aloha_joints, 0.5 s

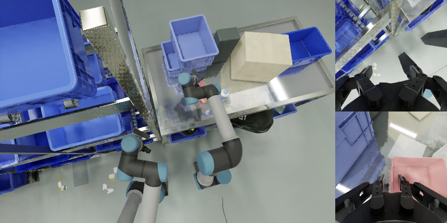R joints -180 -69 74 -106 -118 60, 680 -237 44, 16 -47 -87, -89 -44 7, 32. L joints -204 -114 96 -72 -90 17, 332 253 134, 0 1 -100, -65 -76 -1, 85. Camera 241 102 1106, 26 -7 -96, -26 -97 0
[-3.558, -1.983, 1.675, -1.260, -1.562, 0.291, 1.00, -3.146, -1.211, 1.292, -1.844, -2.064, 1.040, 0.37]

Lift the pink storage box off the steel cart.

[-3.558, -1.983, 1.675, -1.260, -1.562, 0.291, 1.00, -3.159, -1.206, 1.327, -1.894, -2.067, 1.024, 0.13]
